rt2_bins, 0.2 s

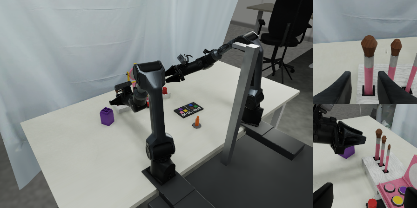R 373 -31 190, 39 87 -31, 91 -42 -3, 70. L 451 208 119, 95 -6 -29, -6 -100 0, 25. Camera -481 634 722, 69 -48 -54, -58 -82 0

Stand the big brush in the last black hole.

0 128 128 129 127 128 128 75 104 132 141 128 128 127 88
